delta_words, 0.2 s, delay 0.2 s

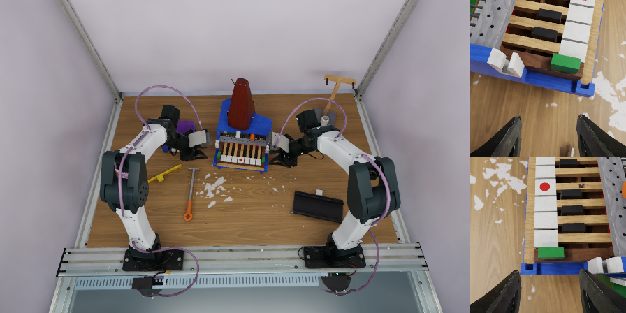R 131 849 481, -70 71 8, 13 2 99, 44. L -123 867 515, 66 75 9, 12 1 -99, 41. Camera 968, -1 87 50, 100 1 0

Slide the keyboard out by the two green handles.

R close 1 L right 22 up 17 near 8 tipnear 2 cw 11 tipright 4 open 1
